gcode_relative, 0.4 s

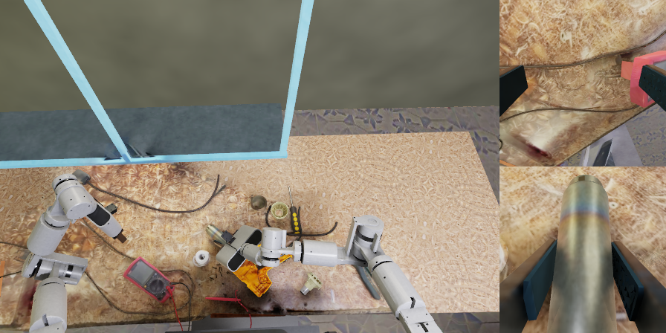R 429 77 24, 46 51 -73, 74 -67 1, 39. L 417 422 189, -5 -3 -100, -63 -78 5, 94. Camera 36 -11 1274, 49 -2 -87, -4 -100 0

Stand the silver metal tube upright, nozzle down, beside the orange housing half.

T1 G91 G1 X1.8 Y-3.9 Z18.1 A2.5 B3.5 C-2.1 S27.4
